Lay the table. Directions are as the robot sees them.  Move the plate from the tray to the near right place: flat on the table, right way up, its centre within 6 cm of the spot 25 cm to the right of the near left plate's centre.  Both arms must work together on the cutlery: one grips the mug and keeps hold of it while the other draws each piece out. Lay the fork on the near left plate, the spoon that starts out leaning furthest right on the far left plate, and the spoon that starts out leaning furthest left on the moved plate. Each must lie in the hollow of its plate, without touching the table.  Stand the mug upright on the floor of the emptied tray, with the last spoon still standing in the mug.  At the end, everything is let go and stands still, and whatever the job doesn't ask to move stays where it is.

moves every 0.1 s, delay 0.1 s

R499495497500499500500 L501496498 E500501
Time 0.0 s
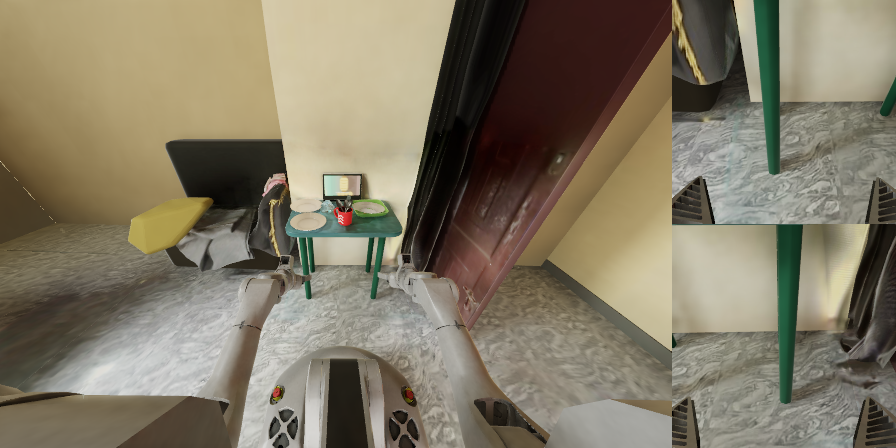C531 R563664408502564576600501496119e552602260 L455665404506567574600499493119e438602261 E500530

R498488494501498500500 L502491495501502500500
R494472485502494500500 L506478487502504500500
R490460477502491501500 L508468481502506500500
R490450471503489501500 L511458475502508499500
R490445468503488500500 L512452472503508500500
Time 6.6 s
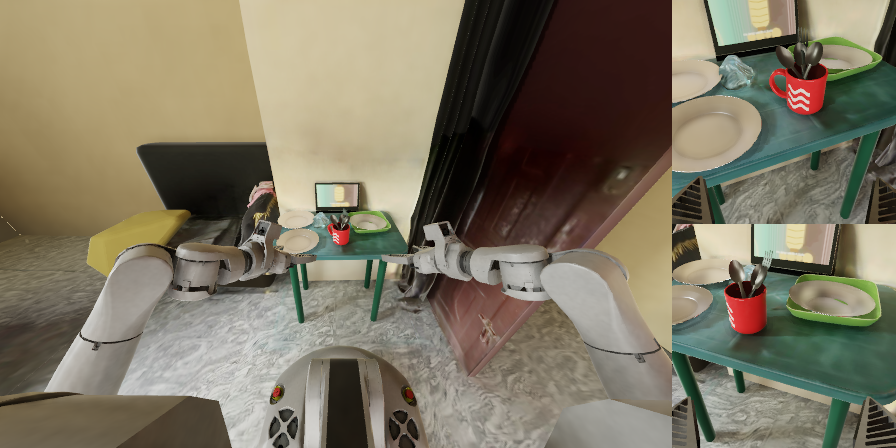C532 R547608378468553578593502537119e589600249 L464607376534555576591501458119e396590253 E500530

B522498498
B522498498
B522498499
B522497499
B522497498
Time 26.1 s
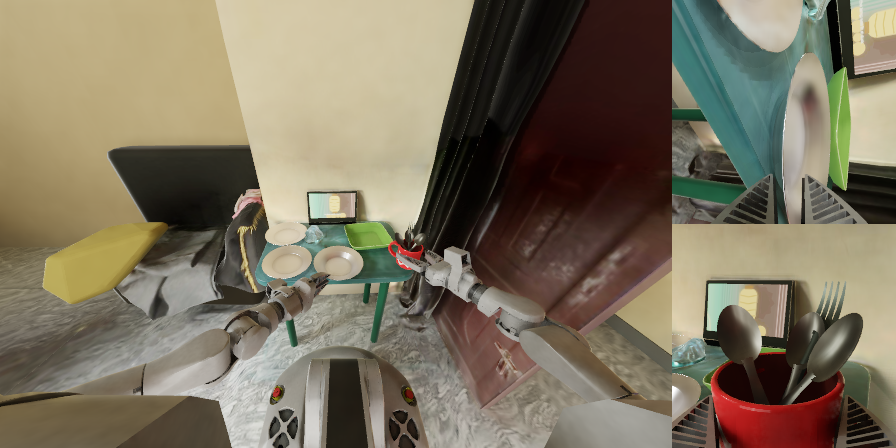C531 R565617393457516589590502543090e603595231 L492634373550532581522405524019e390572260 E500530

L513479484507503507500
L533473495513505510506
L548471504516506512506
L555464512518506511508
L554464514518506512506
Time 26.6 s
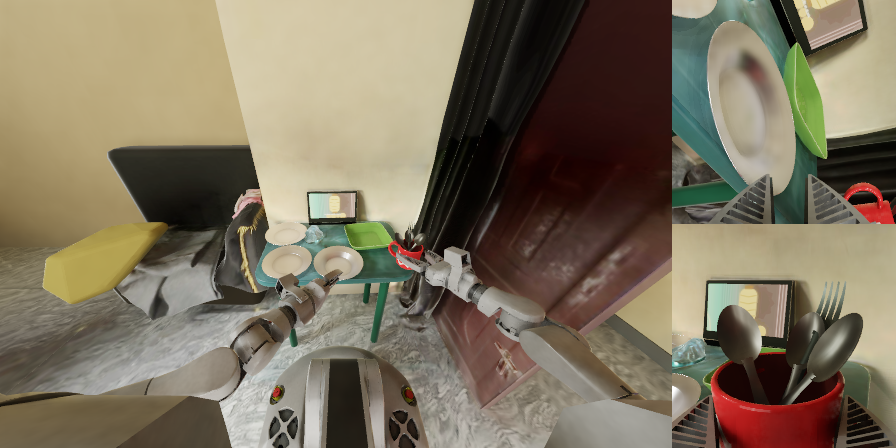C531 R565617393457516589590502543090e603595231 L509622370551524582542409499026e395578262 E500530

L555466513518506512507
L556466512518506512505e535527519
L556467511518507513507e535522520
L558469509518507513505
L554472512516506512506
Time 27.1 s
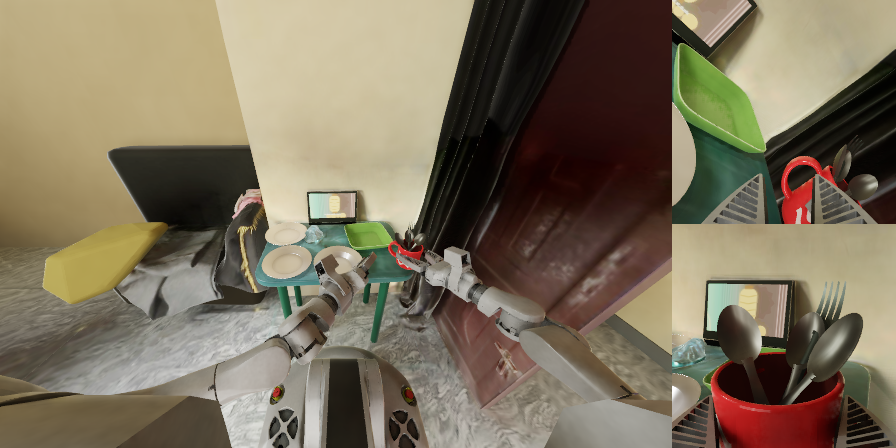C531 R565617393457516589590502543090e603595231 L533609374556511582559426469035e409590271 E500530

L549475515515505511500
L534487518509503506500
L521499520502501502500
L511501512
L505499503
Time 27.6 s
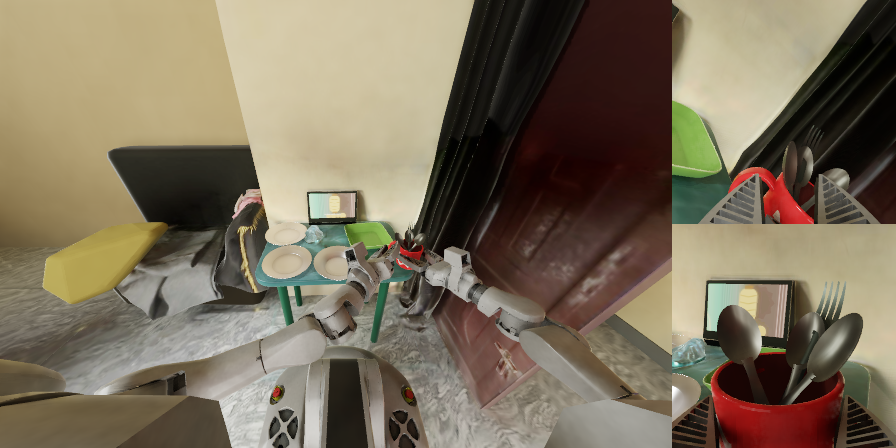C531 R565617393457516589590502543090e603595231 L551603381560505580566440455039e423593281 E500530

L502500500
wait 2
L509500509499494500500
L516501517498488500500
L519497520498489499500
L518496520499493499500
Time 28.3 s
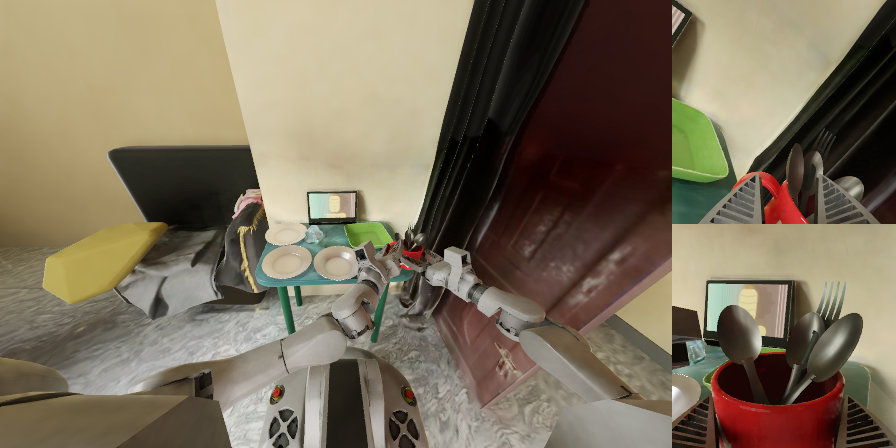C531 R565617393457516589590502543090e603595231 L555605386551507586571440463039e432595283 E500530

L514496520500497499500
L511498520
L505497514500500500460
L501496506500499500460
L499498502500499500481
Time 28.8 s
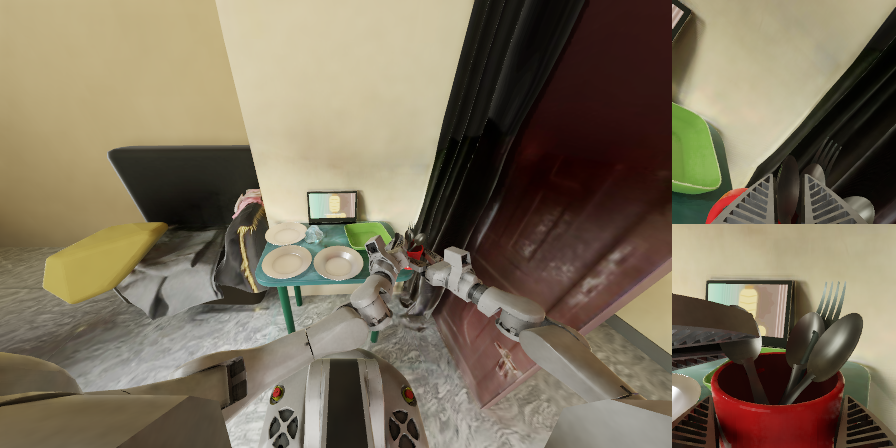C531 R565617393457516589590502543090e603595231 L561604394547508588572439467003e443595287 E500530

L499499501
hold
L499498501
L499498501
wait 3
L495492504
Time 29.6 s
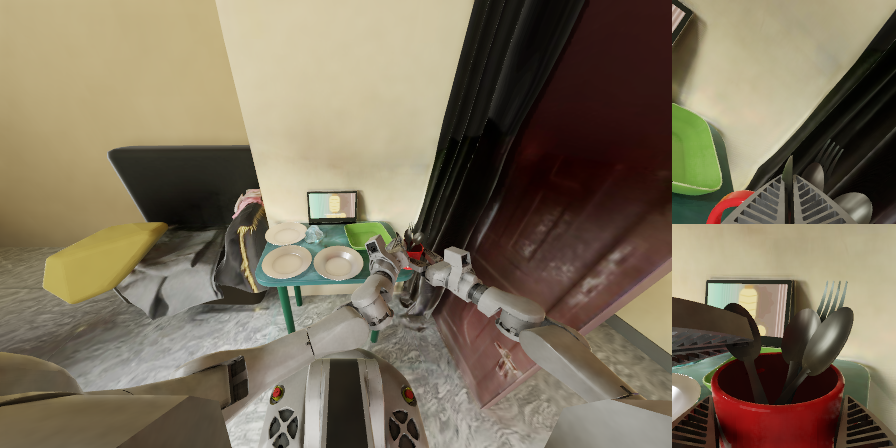C531 R565617393457516589590502543090e603595231 L560604394547508588572439467002e442594288 E500530

L490485507
L484477510
L480473513
L477467515
L475464516
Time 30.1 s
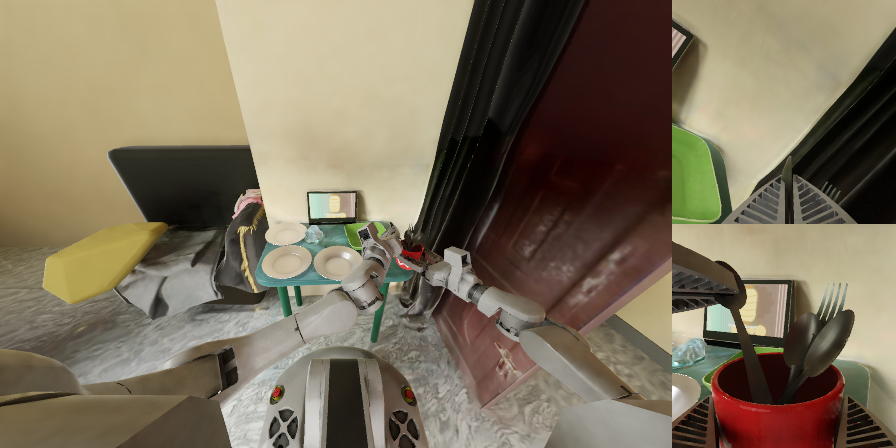C531 R565617393457516589590502543090e603595231 L552592400547508588572438467002e436591291 E500530

L478459515
L482457512
L488463508e492492506
L493471505e497496503
L499488500
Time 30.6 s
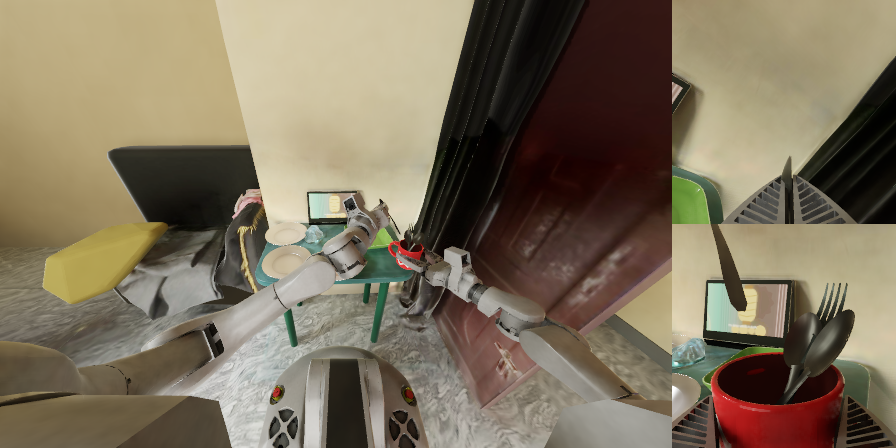C531 R565617393457516589590502543090e603595231 L543574406547507588572439467002e429586295 E500530

L501496499
hold
hold
L497504500497501499498
L494509500495501499498
L485520501491501498498
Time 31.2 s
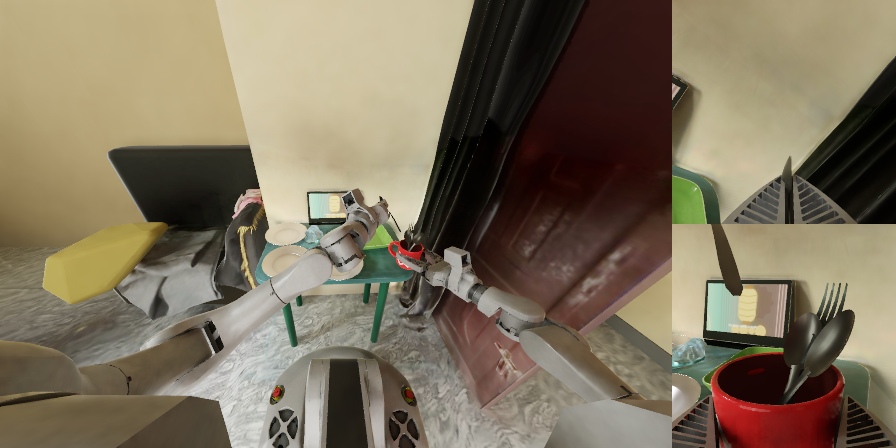C531 R565617393457516589590502543090e603595231 L543573405548510587571437468002e427585295 E500530

L478531500486502496498
L469543500480503495498
L463551500476504495498
L459553501476503495498
L458555501476503496498e476490491
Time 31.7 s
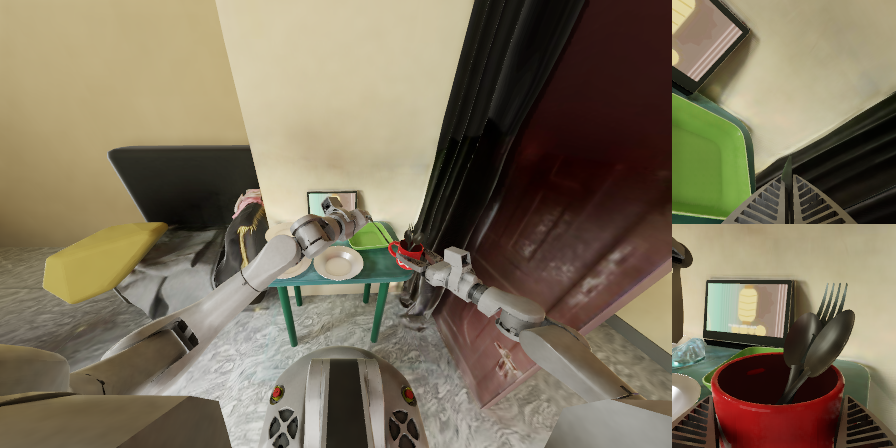C531 R565617393457516589590502543090e603595231 L530590406554531578562423487002e417582292 E500530

L459556501475504495498
L460556501474504495498
L457552503475503495498
L456549504476503495498
L461545505479502495498
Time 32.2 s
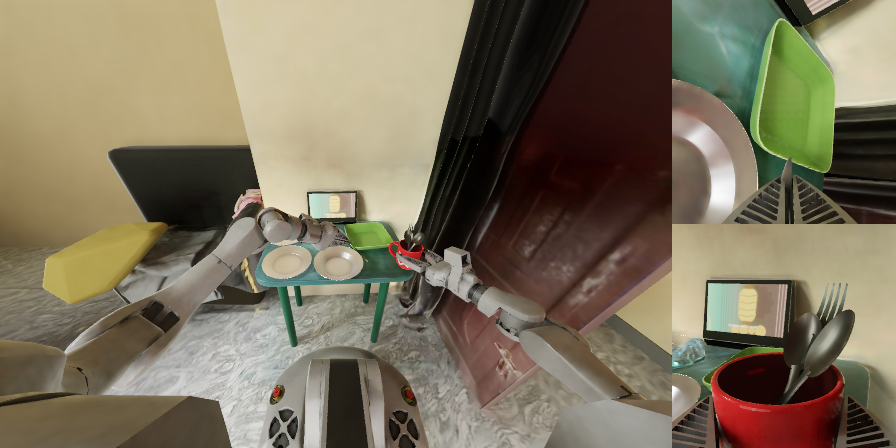C531 R565617393457516589590502543090e603595231 L508619405565557550553419524002e409574293 E500530

L468541505481502496498
L482535503489502498498e506481521
L492528504e504491510
L496520503
L498516500
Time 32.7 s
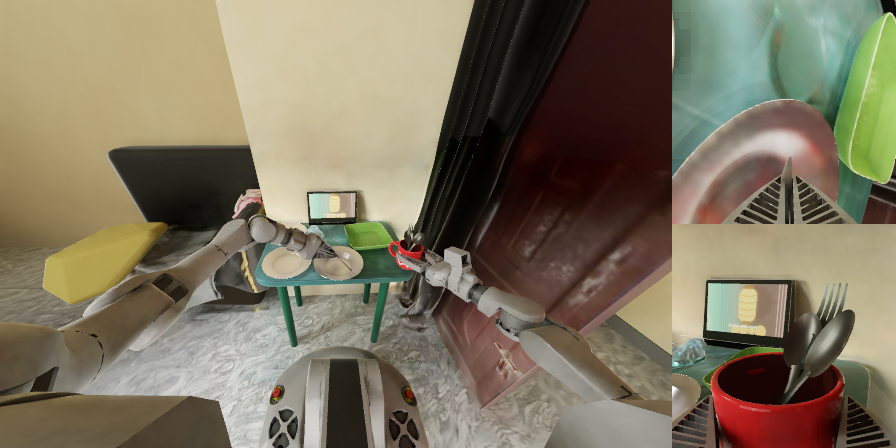C531 R565617393457516589590502543090e603595231 L499637407568562538551422537002e410567301 E500530

L501508499500500500514
L501503499500500500514
L500502499500500500511
L500502499
L500502499
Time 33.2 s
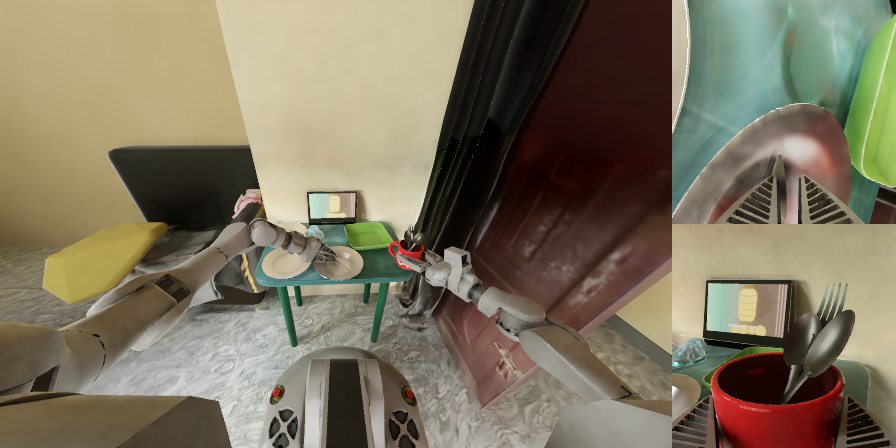C531 R565617393457516589590502543090e603595231 L499638407569562538550422536014e411567301 E500530

L500502499
L500502500
L499502500
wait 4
L493491495
L486481491
L484475490504501502500
L487475489508503505500
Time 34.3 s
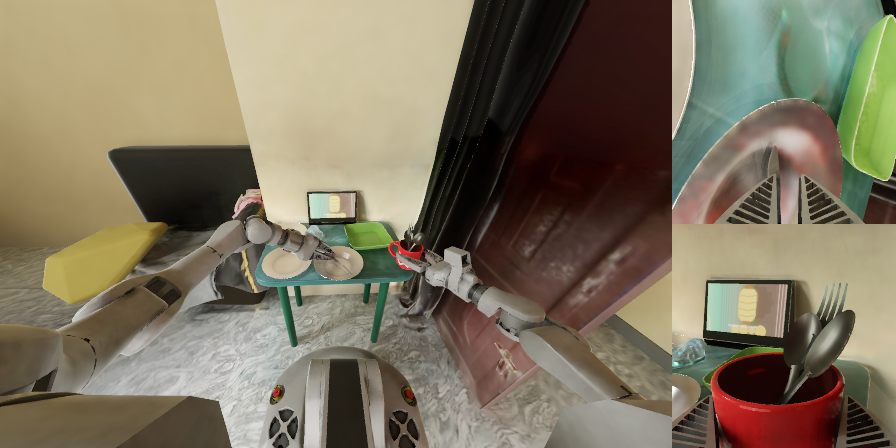C531 R565617393457516589590502543090e603595231 L496633405569562539551421535014e407567298 E500530

L493479489515506508506
L495484491520508511506
L500485490521509512507
L502483491521509512505
R488500501500499500490 L504482491521509512506
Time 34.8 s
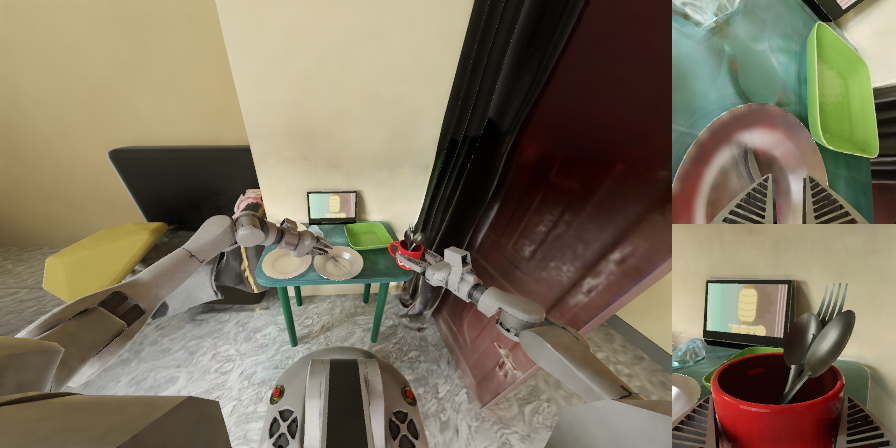C531 R565617393457516589590502543090e602596231 L494622400563559551569427499022e398566287 E500530

R476500503 L503483491522509511505
R464501505500498500490 L504483491522509511506
R459499506 L504484489521509512505
R457498507500498500490 L504482490521509512506
R458498507 L504482491521509511500
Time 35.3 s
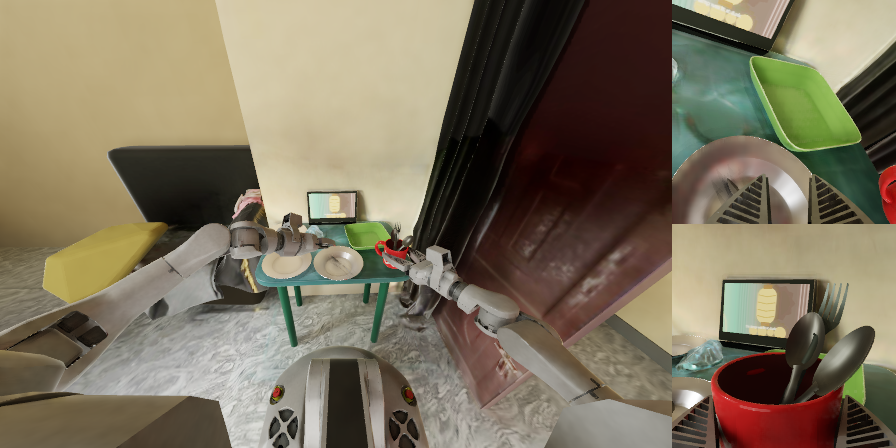C531 R550618395455517588589502546090e599598234 L495614397561550562578449465030e392565279 E500530

R458498508 L504482491521509511506
R457498508501499500490 L503483491521509511505
R458497508 L504484490521509512506
R459498508500499500490 L505485489521509512500
R458498508500498500490 L506484491521510511506
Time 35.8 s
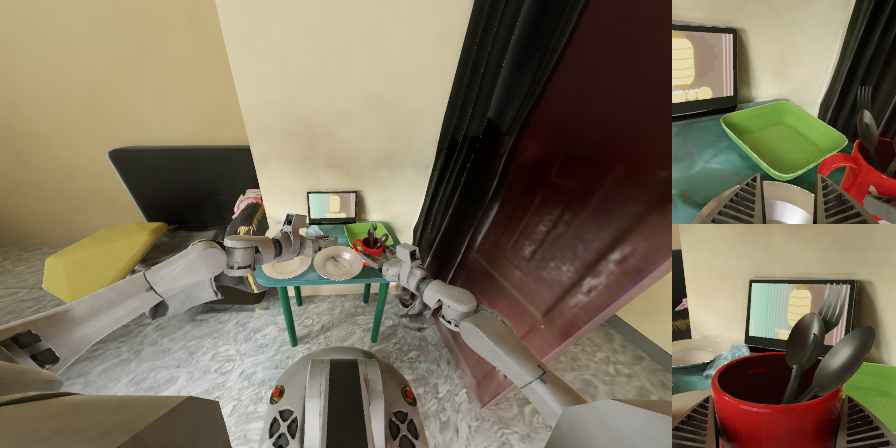C531 R526618398452517586588502548090e591603241 L497604394562535570577491436039e387560272 E500530

R458497508 L505486492521510511505
R460498508500499500490 L505488494520509511506
R460499508 L506489495519508510500
R467499507 L511497504511504505500
R472499506500499500490 L515506512
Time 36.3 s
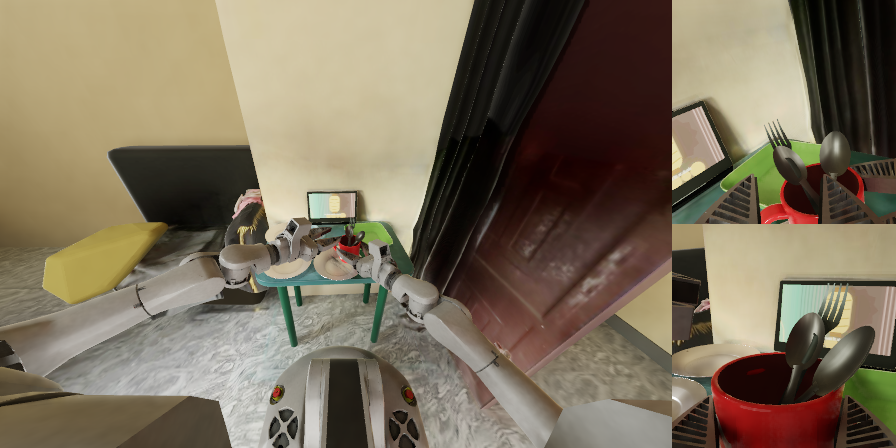C531 R505617401450516585587502550090e582605248 L500600392567524570565526429046e386559271 E500530

R481500504 L511501510
R486501503 L504497505
R493502502
R497502501
R500503500
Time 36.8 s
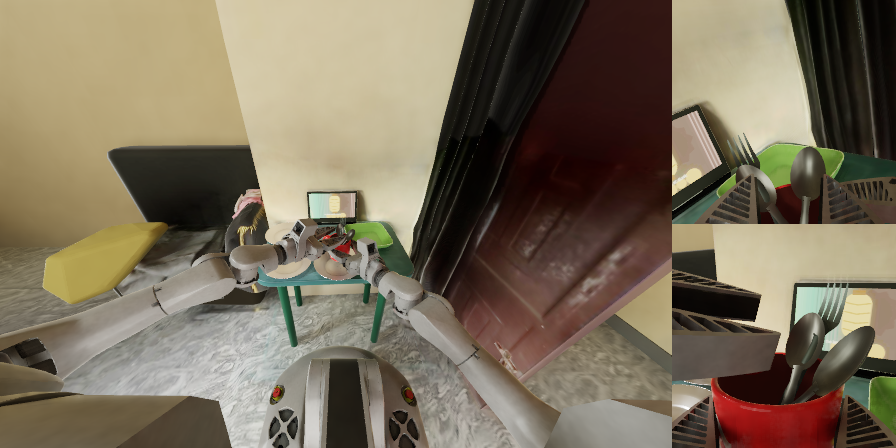C531 R499617402449516585586502551090e578606250 L503600395567523570566526429046e389562274 E500530

R500503500
R500503500
R500503499
R500502499
R500502500
R500503500
R499502499
R499502499
R499502499
R499502499
R499502499 L506501502497507502500
L513502504494513504500
L514498511494516504500
L516496512494517504500
L515495515497509503500
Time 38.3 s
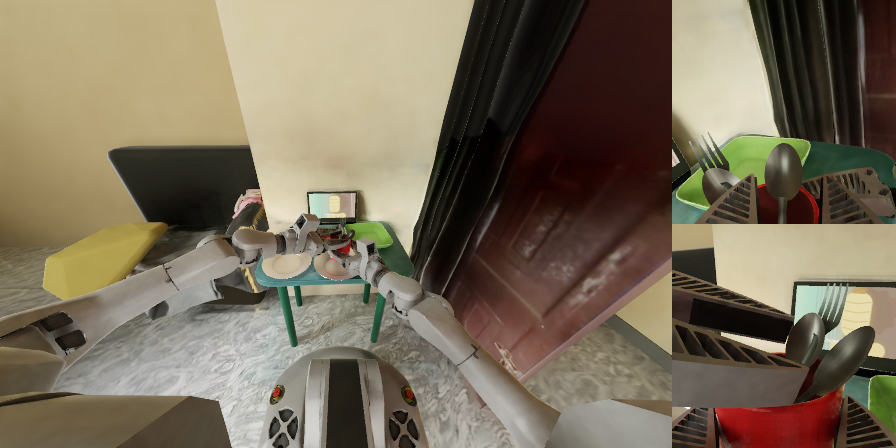C531 R499617402450516585586501551090e578606251 L508604395578533553548521415046e391560281 E500530

L515494516
L516500511
L515502510
L509501506501500499460
L503498503501500499460
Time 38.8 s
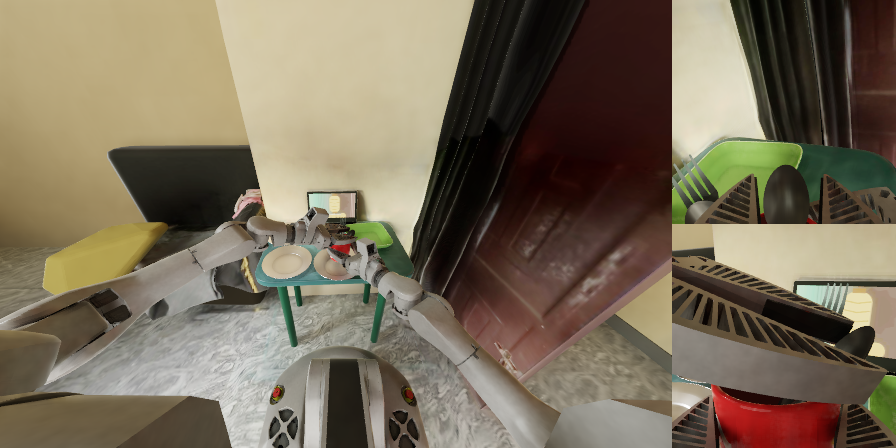C531 R499617402450516585586501551090e578606250 L515605401580536549544521413027e397561290 E500530

L500498501500500500474
L500499500500500500479
L500499500500500500479
L500499500500500500479
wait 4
L506492501
L512484502
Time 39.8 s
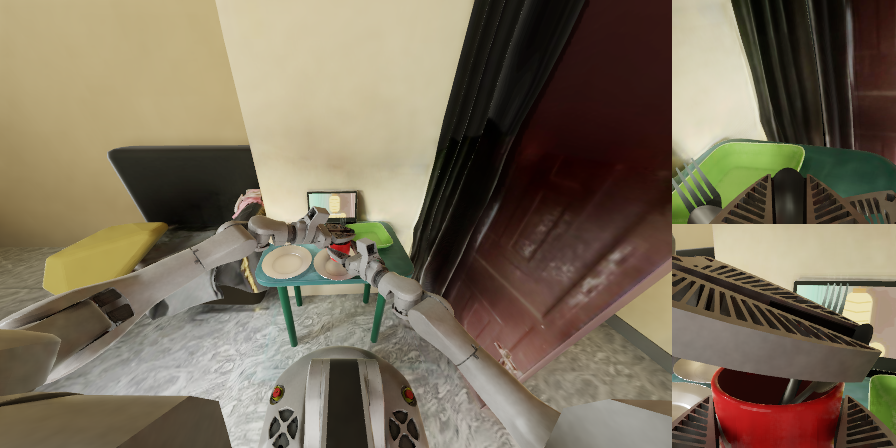C531 R499617402450516585586501551090e578606250 L515604401580536549544521413022e397561291 E500530

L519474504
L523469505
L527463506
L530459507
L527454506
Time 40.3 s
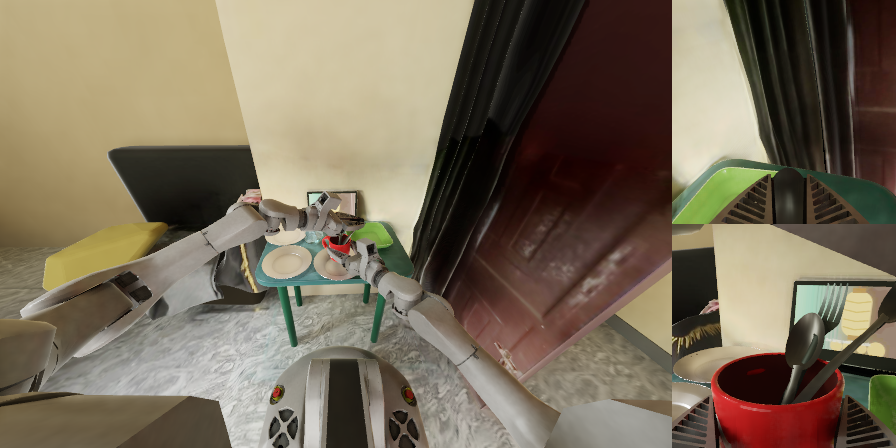C531 R499617402450516585586501551090e578606250 L526589404579536549544521413022e401558298 E500530

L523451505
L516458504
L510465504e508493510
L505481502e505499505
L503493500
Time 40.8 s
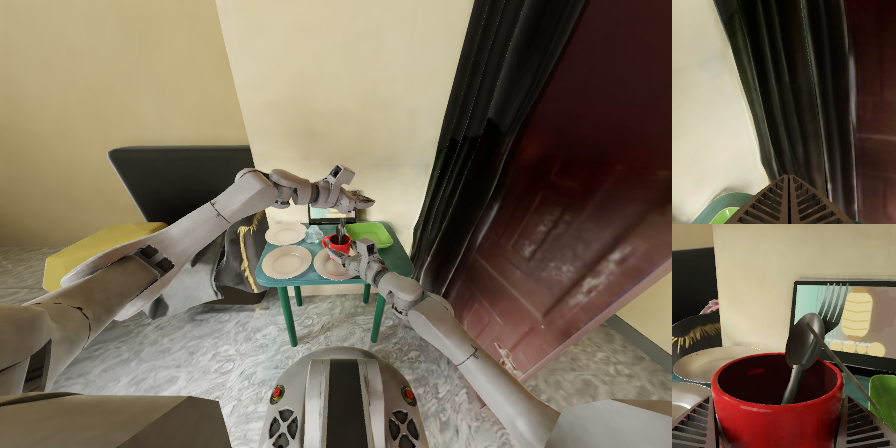C531 R499617402450516585586501551090e578606250 L533573406580536549544521413000e406553305 E500530

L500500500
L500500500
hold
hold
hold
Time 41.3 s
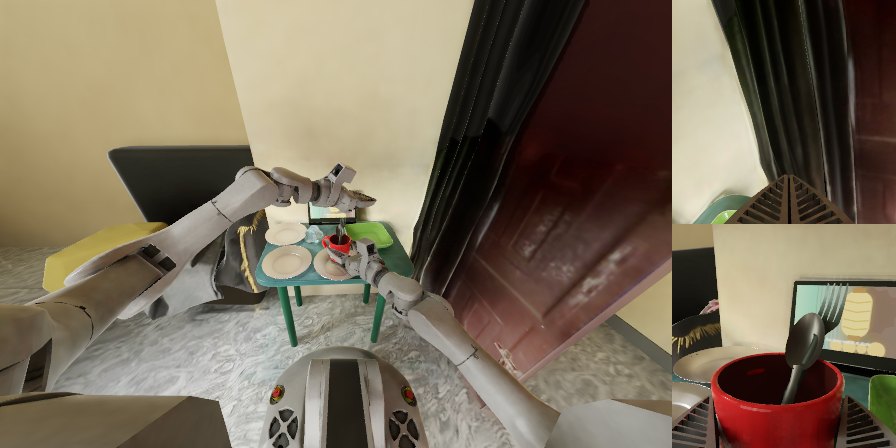C531 R499617402450516585586501551090e578606250 L534573405580536548544521413000e407553306 E500530

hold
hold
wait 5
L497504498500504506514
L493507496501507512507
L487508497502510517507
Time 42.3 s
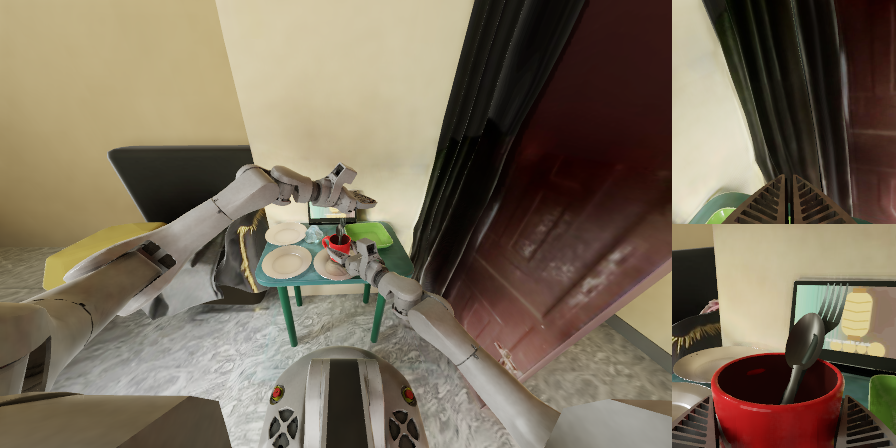C531 R499617402450516585586501551090e578606250 L533575404579542544537525410007e407549308 E500530

L485510496502512520500
L483507498502512521506
L484505498503512521505
L486503497503513521508
L488503496503514521506
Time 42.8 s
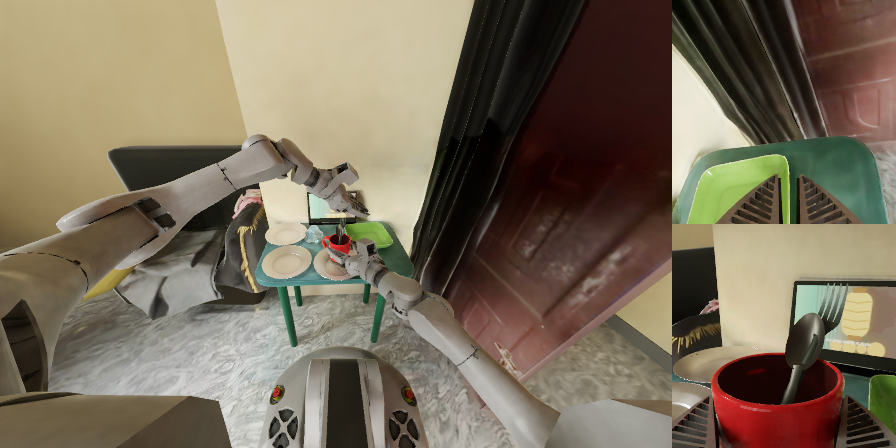C531 R499617402450516585586501551090e578606250 L526583401568567529507534406013e410532314 E500530

L488503497503513521509
L489504496503513521507
L492501497503511516506
L495499498502508511500
L497500499501504506500e510482501
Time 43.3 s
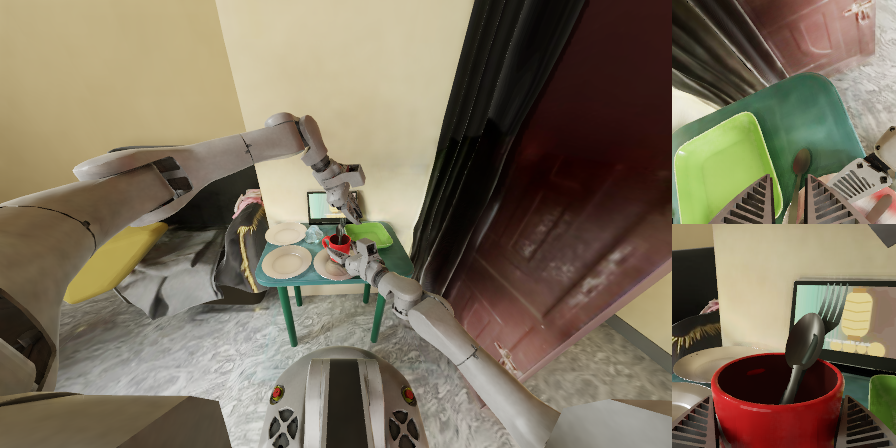C531 R499617402450516585586501551090e578606250 L519587399547586520474534410024e421516319 E500530

L500498500e504487500
L500494502
L499498500
hold
hold
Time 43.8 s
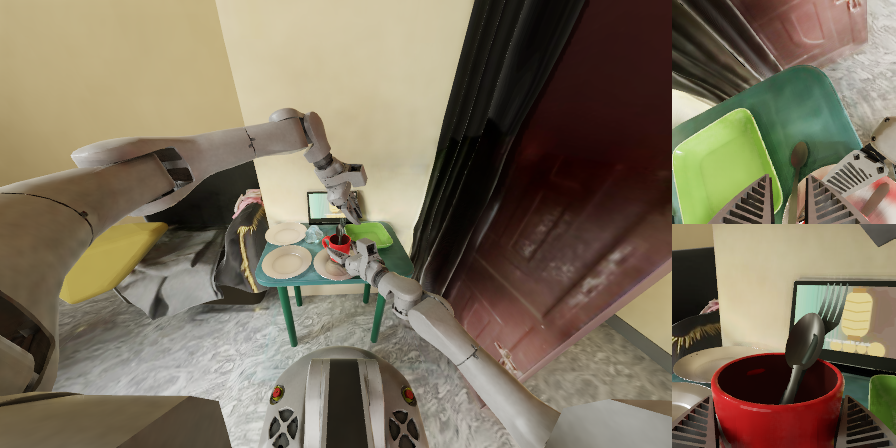C531 R499617402450516585586501551090e578606250 L519587398544588519471534411024e423512320 E500530

hold
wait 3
R507500499
R513500498
R525499497
R532499495 Le502490499
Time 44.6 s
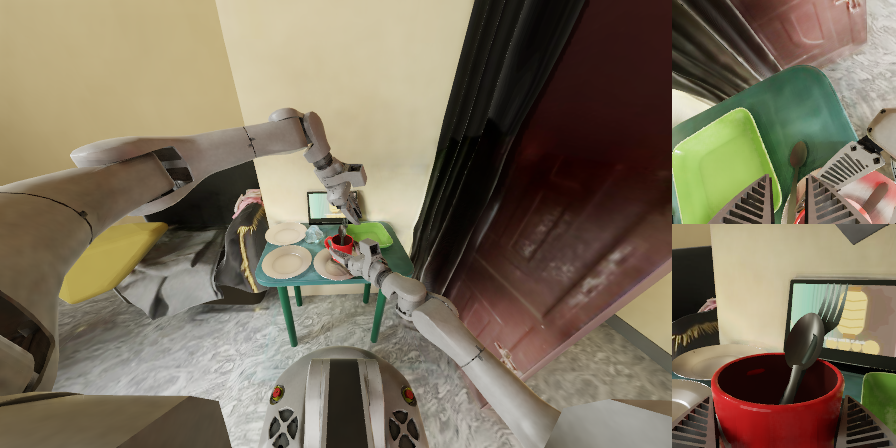C531 R503618402450517585586501551090e580606249 L519587398544588519471534411024e422512319 E500530

R542500493 L497509503506501501500e491495495
R547500491500501500490 L493513509514502501500
R549501490 L488526508519504502500
R548502489 L484536507522504503500
R549502489500501500490 L484539506523504503495
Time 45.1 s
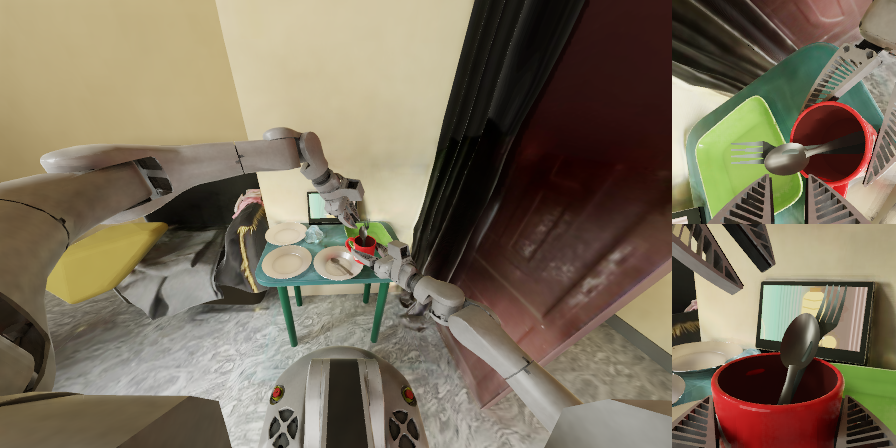C531 R528617398451516586587501550090e592602241 L516596403543581540466556424024e414517316 E500530

R549503490 L484539506523503503495
R546505490 L485538506523503503494
R546504491499501499490 L485538505523504502500
R538503492 L486538505523504502500
R530502493 L487538505522504503500
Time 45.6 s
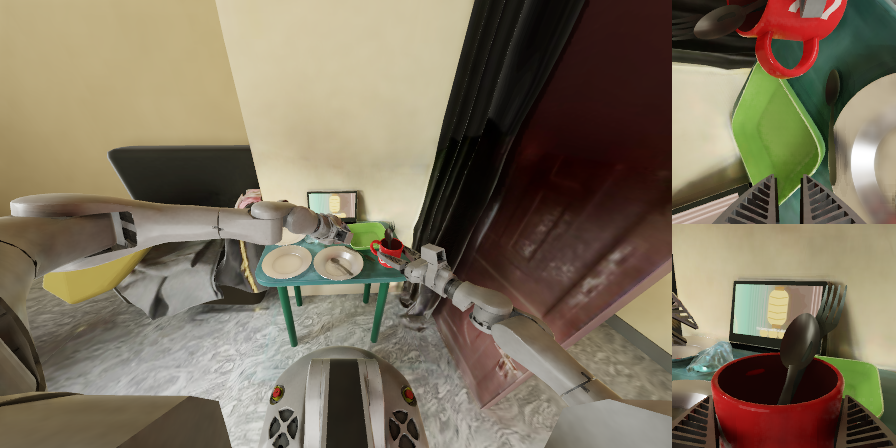C531 R551617394453517586588501548090e600598235 L509613408544558569458581459017e405531310 E500530

R521502495 L492535505514502502500
R516501498 L495532507506500501500
R508500499 L501525507
R504498500 L504523506
R502498500 L505514502
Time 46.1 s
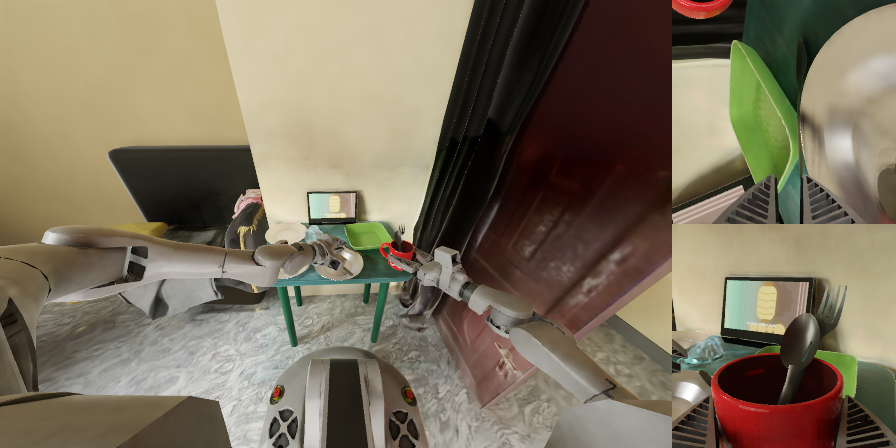C531 R557618393452517586588501548090e602596233 L507627412544548576456585471017e407543310 E500530

R501498501 L503506499
R501498501 L502501499
R501497501
R501497501
R501498501
R501498501
R501498501
R501497501
R501497501
R501498501
R501498501
R501498501
R501498501 L503504506
R501498500 L507509512
R501498500 L510509513
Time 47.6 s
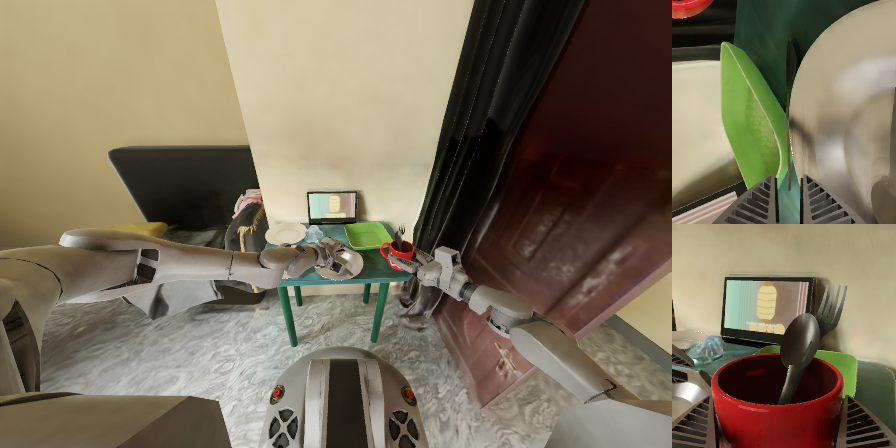C531 R557618393452517586588501548090e602596233 L508630414544549575455585471017e411545312 E500530

L510508511
L509506510
L508506510
L505503506500501499483
L502500501500501499483
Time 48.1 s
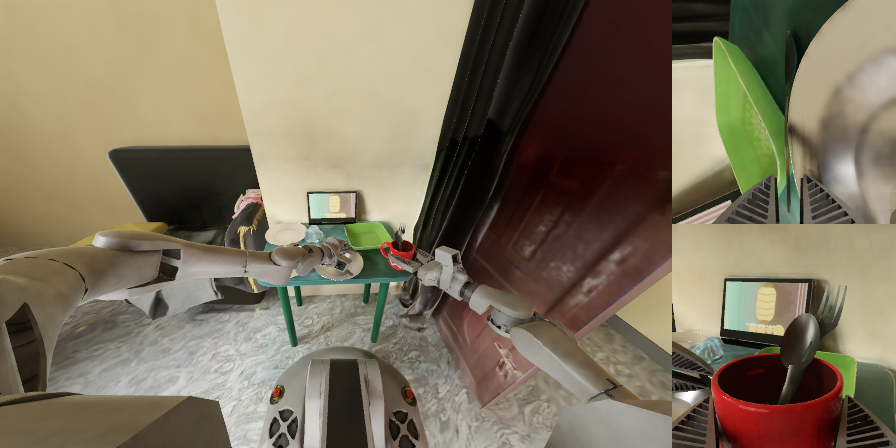C531 R558618393453517586588501548090e603596233 L512633419544549575455585472010e416547315 E500530

hold
hold
hold
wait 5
L500491500
L499483499
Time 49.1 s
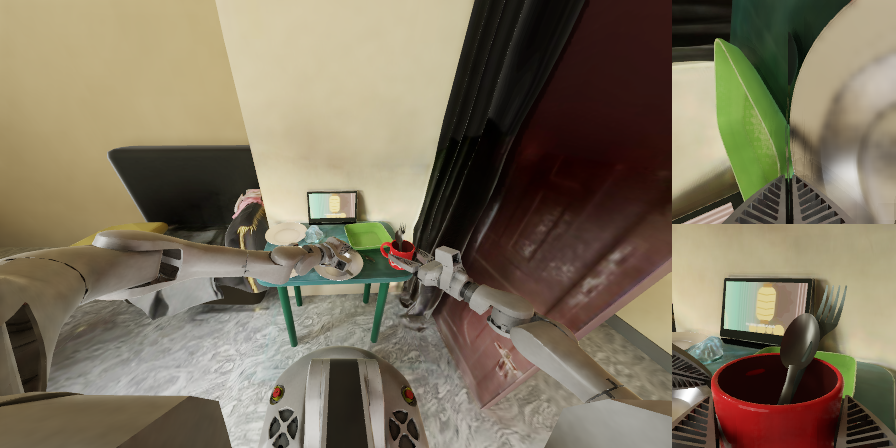C531 R558618393453517586588501548090e603596233 L513633418545549575456585471001e415546314 E500530

L496475501
L494473501
L492468501
L490465501
L490469502
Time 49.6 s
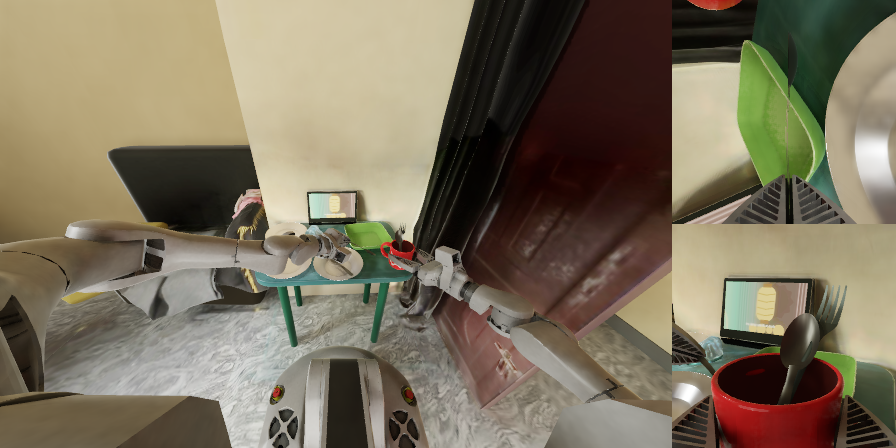C531 R558618393453517586588501548090e603596233 L511621417546549574456585471001e411541313 E500530

L491476502
L494487502
L497494503
L499498502
hold
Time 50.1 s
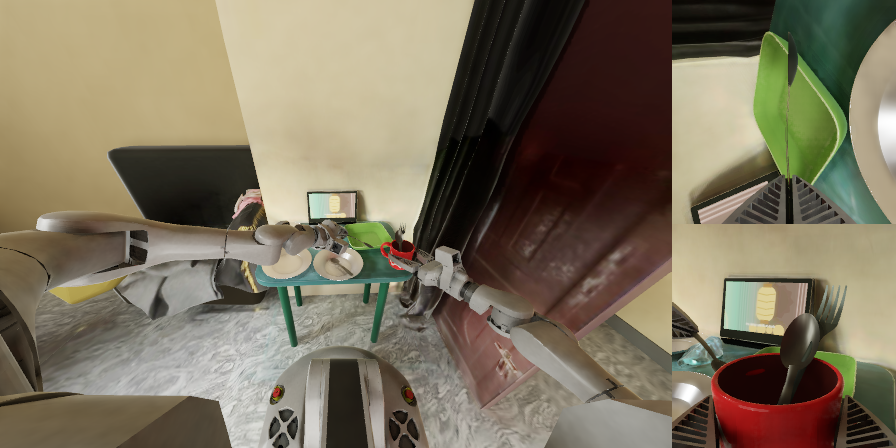C531 R558618393453517586588501548090e603596233 L509614418545548575456585472001e407536311 E500530

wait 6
L495500501500498500499
L490500503499496499499
L476501507496492498499
L463503510493488497499
L450503515491484496499
L443504517490482495499
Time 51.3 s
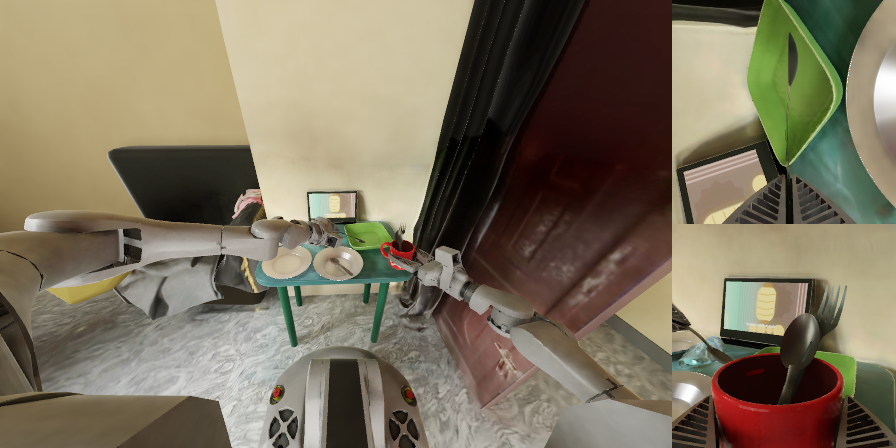C531 R558618393453517586588501548090e602596233 L495613422535553577466584457001e405535310 E500530

R488500502 L439504518490481495499
R476499505 L437504518490480496499
R463500507 L437504518490479496499
R459498509 L439503519490479495499
R457497509 L442504519490479494499
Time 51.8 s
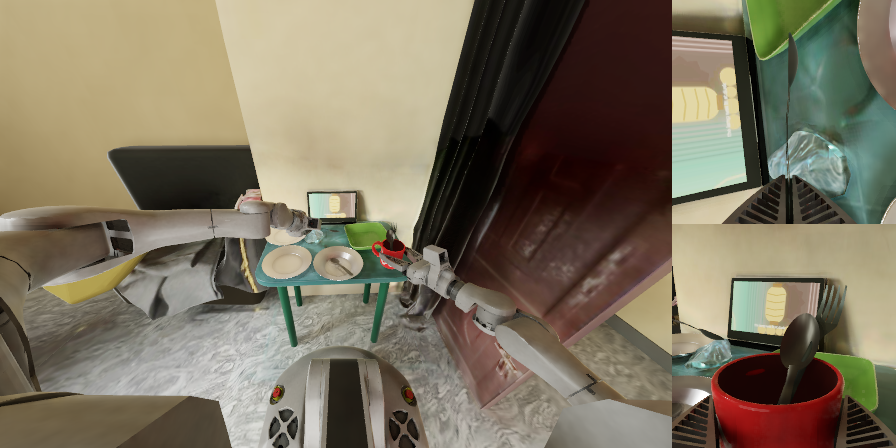C531 R545618395452517586588501548090e599598236 L464615431513566574493575434001e403532309 E500530

R458497509501499501490 L444506518489478494499
R458497509 L444509517490481496499
R458497510 L444509519492485497499
R457497510 L444514519493485496499e513502509
R457495510 L446517519492483495499e521504514
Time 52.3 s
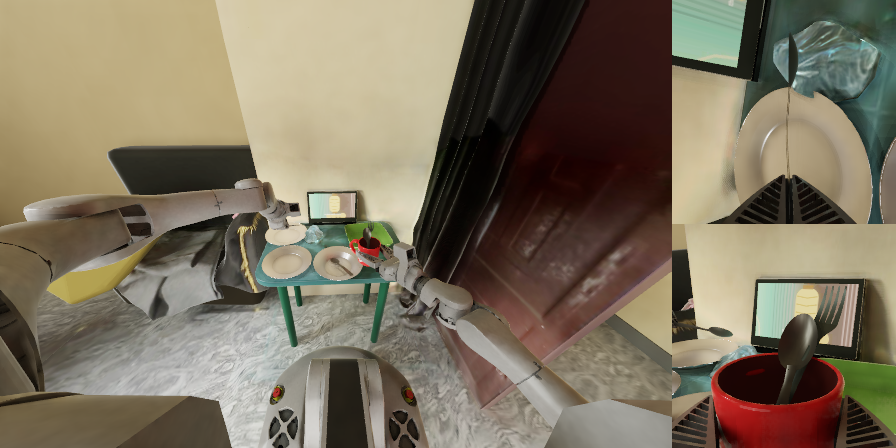C531 R525618398451517586587502549090e591602241 L437619439497576564521564426001e408530312 E500530

R458495510 L455526513491485496499
R459496510 L464526511493487497499
R465498509500499500490 L482527507496493498499
R470498508 L496529504
R479499507 L501525500
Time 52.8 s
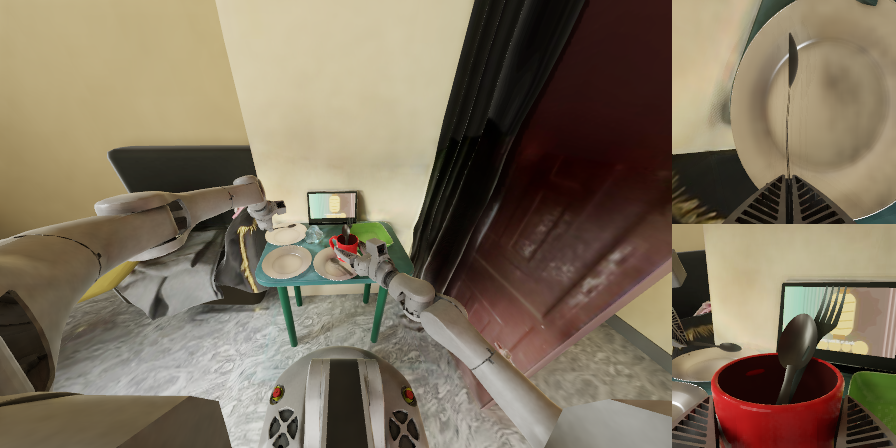C531 R505616402450516585587502550090e582606248 L418630445489583554540554426001e420532319 E500530

R484500504 L501519499
R493501503 L501510500500500500516
R497501501 L502505499500500500516
R499502500 L501501500500501500512
R499502500
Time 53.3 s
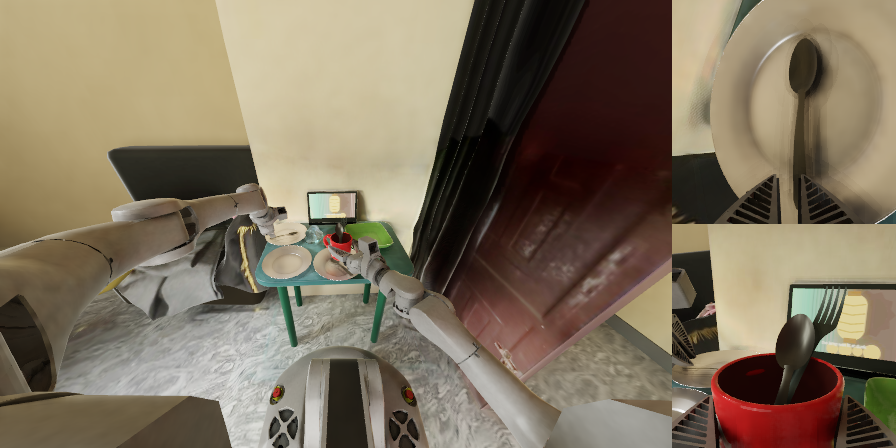C531 R500616403450516585587502550090e578606251 L419636445489584554540553425015e422535320 E500530

L499501499
L499502499
L499502499
R498501500
hold
